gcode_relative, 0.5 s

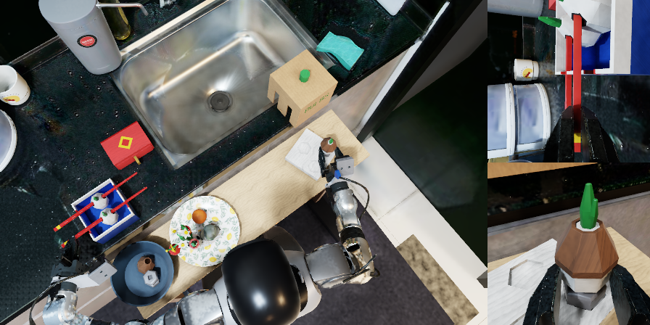R 303 -318 -55, 98 -15 -9, -15 -99 0, 38. L 248 387 84, 90 -21 -38, -41 -14 -90, 6. Camera 4 45 1070, 29 -10 -95, -33 -95 0

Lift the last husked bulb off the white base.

T1 G91 G1 X0.0 Y0.0 Z0.0 A0.0 B0.0 C0.0 S0.0
T2 G91 G1 X-0.9 Y-0.1 Z-7.2 A0.0 B0.0 C0.0 S0.0
